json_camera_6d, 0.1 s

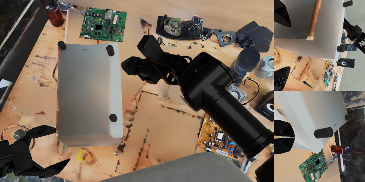R -44 -91 925, -67 -16 72, 51 -80 30, 0. L -217 164 837, 80 -19 57, 43 84 -32, 92. Camera 975, 0 -36 -93
{"right": {"position": [-0.044, -0.091, 0.925], "rotation": [-0.531, -0.575, -0.622, 0.513, -0.803, 0.304], "gripper": 0.000}, "left": {"position": [-0.217, 0.164, 0.837], "rotation": [0.417, -0.503, -0.757, 0.432, 0.843, -0.322], "gripper": 0.092}}

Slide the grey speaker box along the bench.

{"right": {"position": [-0.052, -0.095, 0.923], "rotation": [-0.525, -0.575, -0.628, 0.518, -0.801, 0.302], "gripper": 0.000}, "left": {"position": [-0.215, 0.167, 0.833], "rotation": [0.389, -0.451, -0.804, 0.330, 0.882, -0.335], "gripper": 0.092}}
